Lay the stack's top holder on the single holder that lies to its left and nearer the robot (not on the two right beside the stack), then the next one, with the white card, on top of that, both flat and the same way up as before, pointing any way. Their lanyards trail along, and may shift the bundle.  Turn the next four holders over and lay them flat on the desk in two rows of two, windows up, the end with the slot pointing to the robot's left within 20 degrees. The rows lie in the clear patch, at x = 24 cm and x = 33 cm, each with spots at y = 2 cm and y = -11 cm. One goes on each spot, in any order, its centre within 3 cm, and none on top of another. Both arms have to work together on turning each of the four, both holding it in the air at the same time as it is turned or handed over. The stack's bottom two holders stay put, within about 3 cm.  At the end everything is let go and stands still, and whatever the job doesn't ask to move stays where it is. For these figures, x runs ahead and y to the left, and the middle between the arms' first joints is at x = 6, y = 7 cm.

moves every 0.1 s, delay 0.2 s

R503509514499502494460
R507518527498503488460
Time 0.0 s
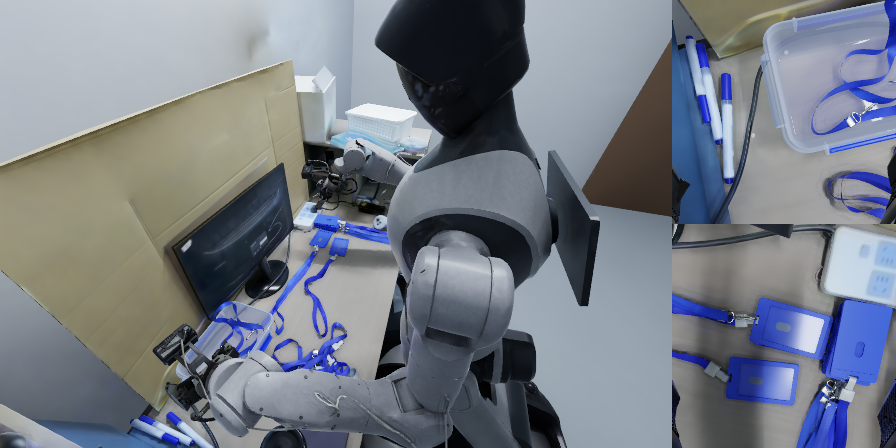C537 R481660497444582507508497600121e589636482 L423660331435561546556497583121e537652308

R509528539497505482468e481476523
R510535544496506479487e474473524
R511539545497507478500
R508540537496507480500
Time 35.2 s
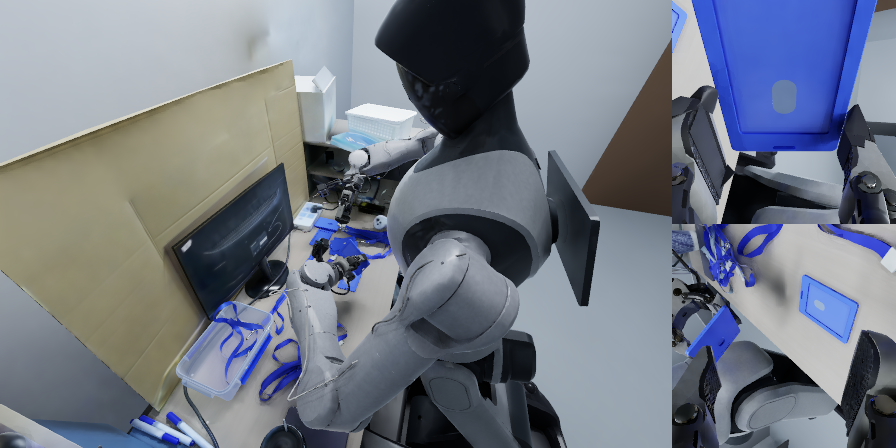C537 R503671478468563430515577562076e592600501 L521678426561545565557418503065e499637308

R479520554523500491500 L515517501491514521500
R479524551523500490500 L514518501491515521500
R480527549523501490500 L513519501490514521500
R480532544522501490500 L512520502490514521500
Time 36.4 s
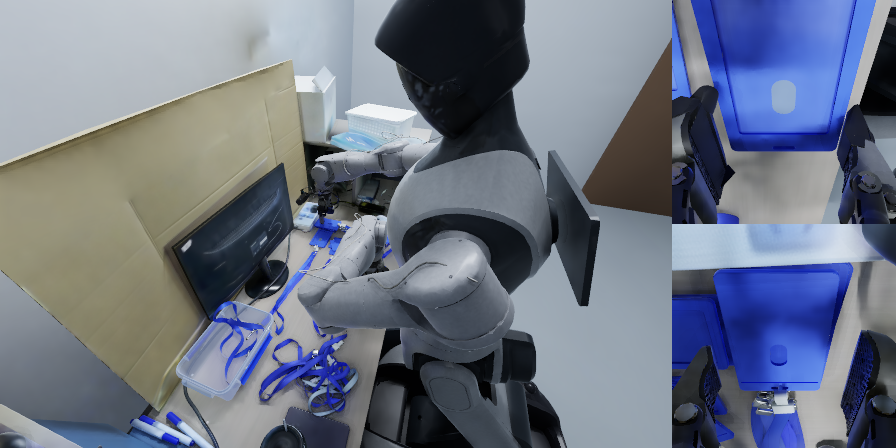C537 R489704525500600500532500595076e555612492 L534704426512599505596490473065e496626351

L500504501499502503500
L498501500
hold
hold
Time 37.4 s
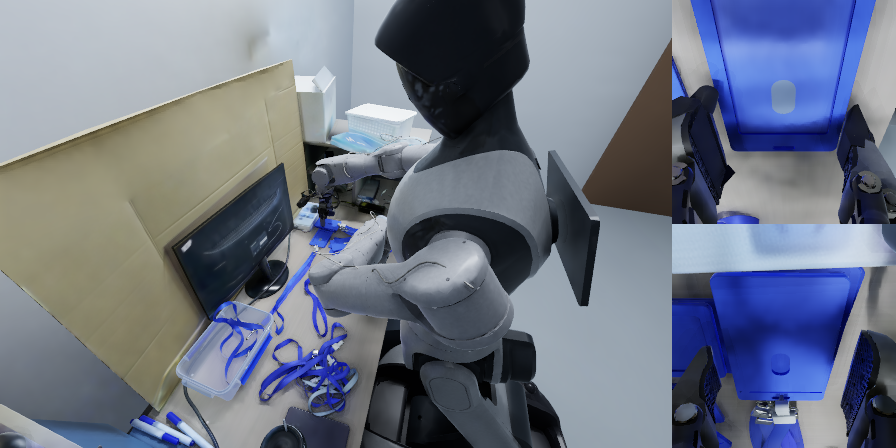C537 R490707524500600500531500595076e554613492 L533711426500600499594499466065e501624358

R499502498 L501502500e498495503
Le497495503
L498500501
R499500499500499500483 L500500501501499500516
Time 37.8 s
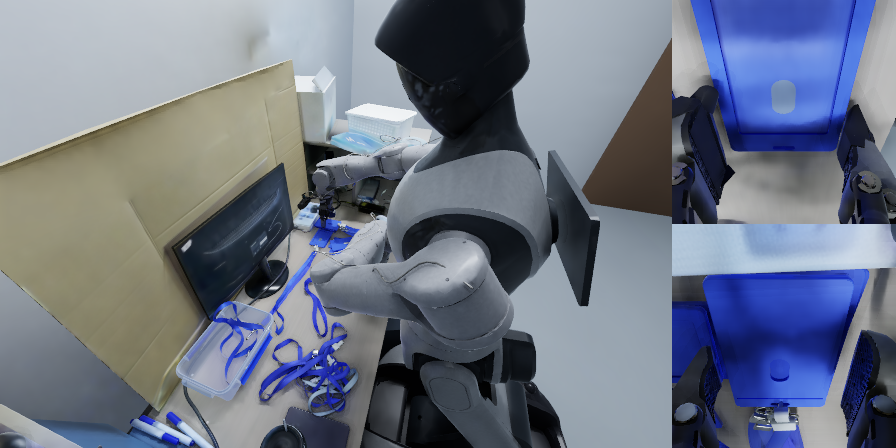C537 R490709524500600500531500595076e554614491 L534712426501600499594499466065e501624359

R499500499500499500483 L500500501501499500516
R499500499500500500490 L500500500500500500512
hold
R499500500500500500495
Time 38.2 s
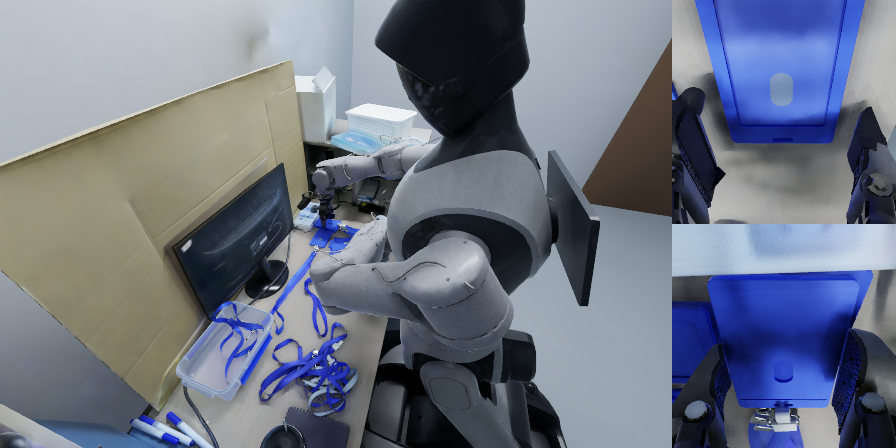C537 R490709524501600500530500595064e554614491 L534712426501600500594500466078e501623359

R500500500500500500495
R500500500500500500506
R500496500 L500496500
R501492501 L500492500
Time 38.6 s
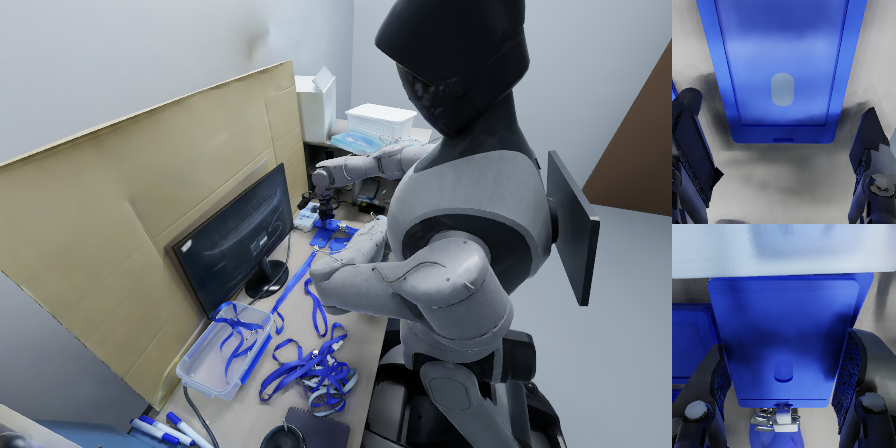C537 R490709523500600500531500595064e554614491 L534712426500600500594500466079e501623359

R501482501 L500482501
R500475502 L499476500
R499482502 L499484501
R499493502 L499495501e495493501
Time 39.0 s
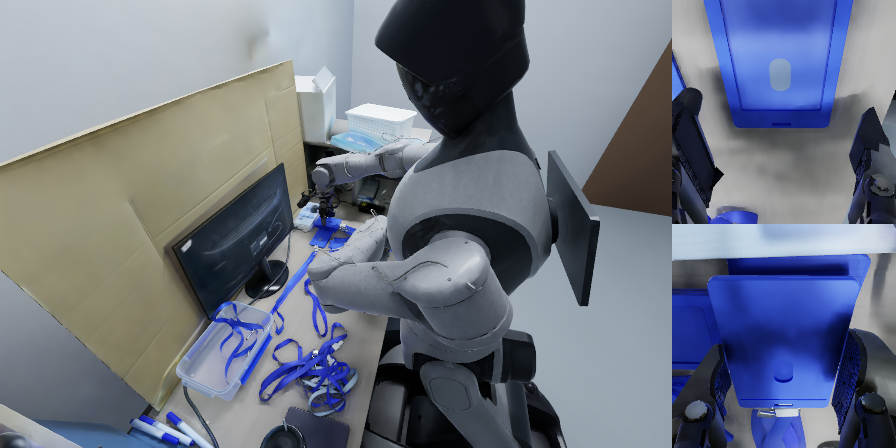C537 R490705523501600500530500595064e556613492 L534708426500600499594499466079e499622359

Le497495501
hold
hold
hold
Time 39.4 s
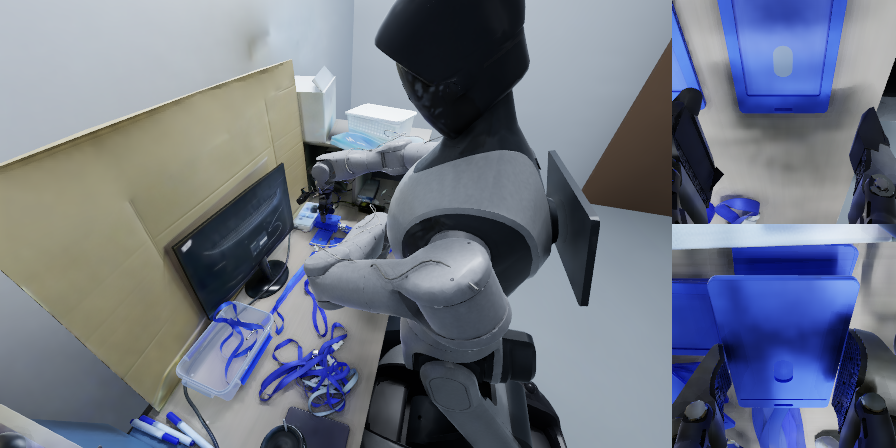C537 R490702524500600500530500595064e557611494 L534705426501600500594499466079e497619359

R502487495494500503500 L499490500504494491500
R503474489489500505500 L497480499509489483500
R508466478484500508500 L489477497510486480500
R511464466480500510500 L490477495510486480500
R516468460479500510500 L488478495510486480500e483506451
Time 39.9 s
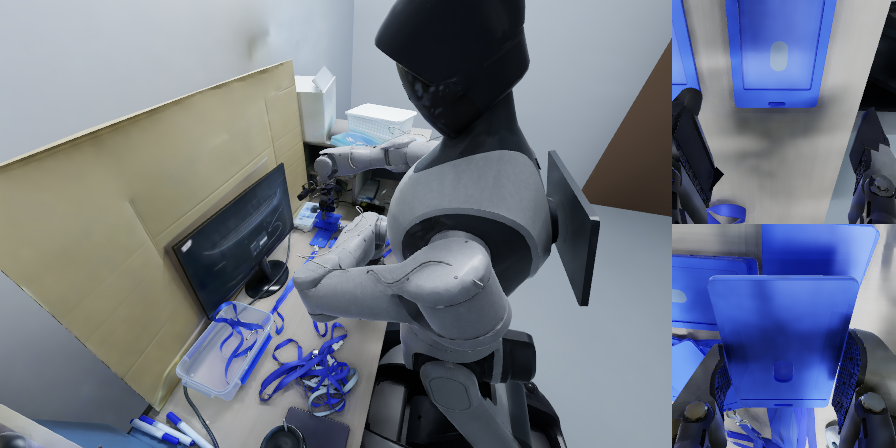C537 R490695519495599488530513594064e562609496 L533700426516598508596487475079e492621350

R518471457479500509500 L487479494510486479500e489507451
R518475454479499509500 L483480494510486480500
R517477454480500510500 L483481494510486480500
R517480452480500509500 L483481495510485480500
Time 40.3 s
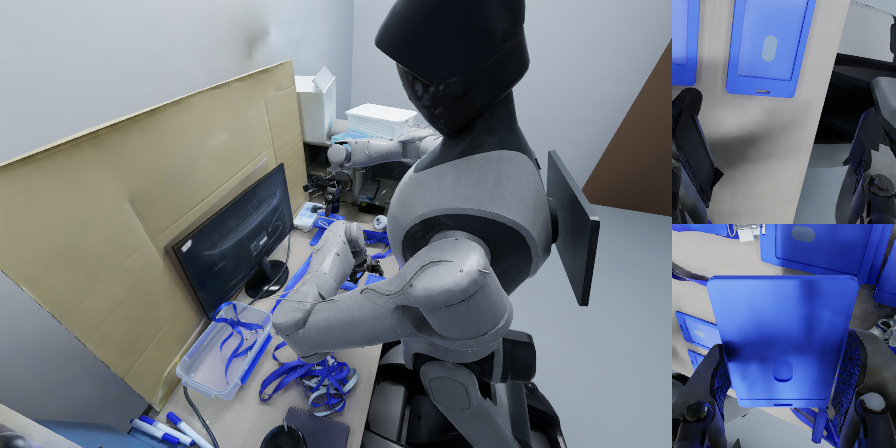C537 R494681500481588457525547585064e578605500 L529691424540587528591461489079e486624331

R518482451479499509500 L483481495509485480500
R516484449479499509500 L483482494509486480500
R516485449479500508500 L482482495510486480500
R514486447479500508500 L480483495510486480500
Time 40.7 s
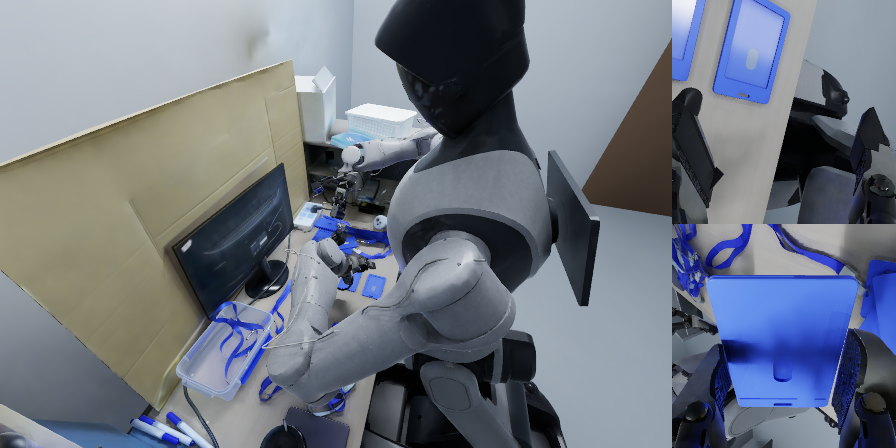C537 R499671479468566432515574565064e589602501 L524682423556567548577436499079e487627314

R514488446479499509500 L480483496509486479500
R511489445479499509500 L480484497509485479500e520513479
R508491446479499507500 L480484498510485480500e521513482
R504494452481499506500 L481483500510486480500
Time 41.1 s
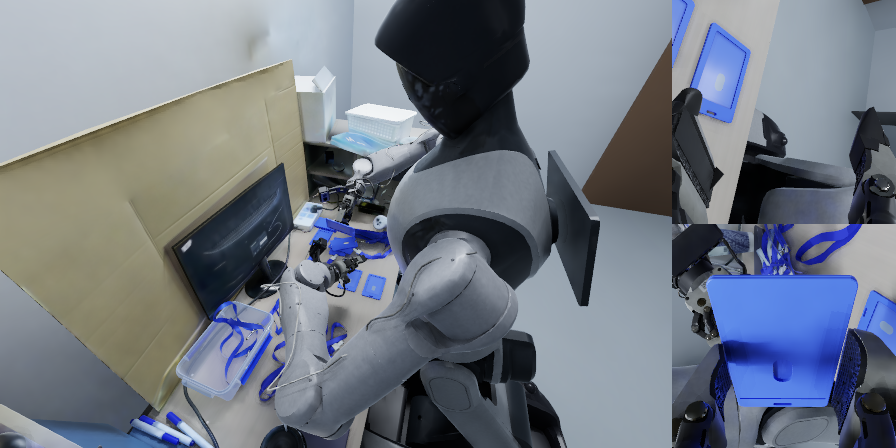C537 R502664457460537416502592540064e595601501 L517674422561541568555416501079e492631303

R501497458484499506500 L481483503509486480500
R498499469488499505500 L486485510509486480500
R496500476491499503500 L491487515509486480500
R497501488495500501500 L499491518507490484500
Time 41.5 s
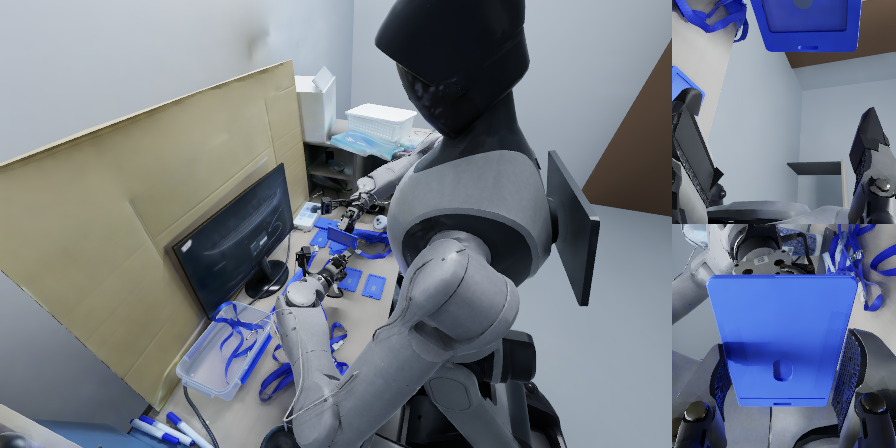C537 R503661440459511410492598516064e593607499 L510666424554512584528404496079e500636299

R499501495 L504495518505493489500
L503497511503497495500
L501499503
Le504503501
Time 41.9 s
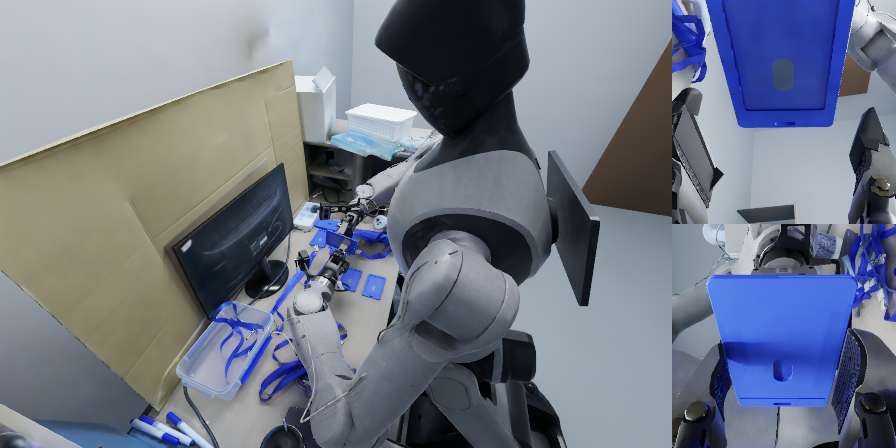C537 R502661436459505409490599510064e591611498 L509662430543495590510401490079e505640301

L499498500e504503500
hold
hold
hold
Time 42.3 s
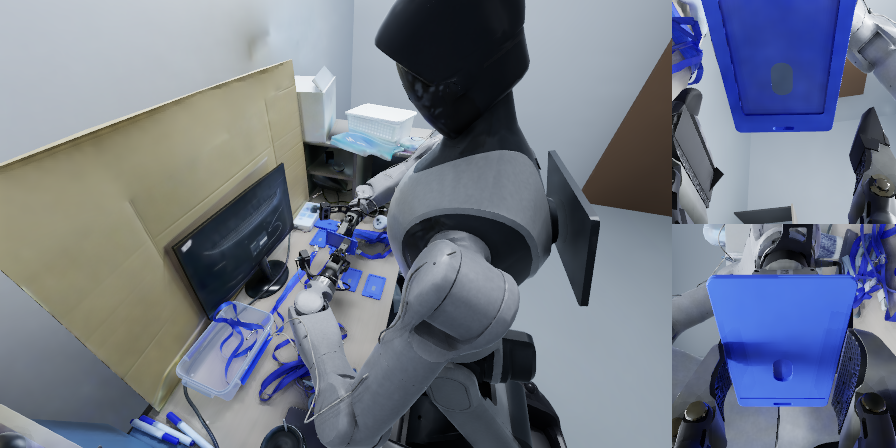C537 R502661435459505409490599510064e591611498 L509662431543494590509401489079e507641302

hold
L501500503500499499500
L502501506500498499500
L504501507499498499500
L504502506
L505500506
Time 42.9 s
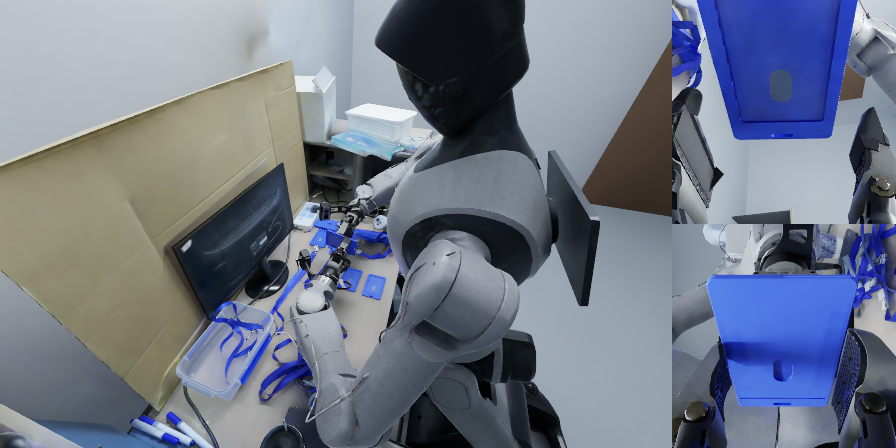C537 R502661435459505409490599510064e591611498 L510662432541494591509401490079e507642302

L504500506
L503501504
L501501502
L500501501500500499478
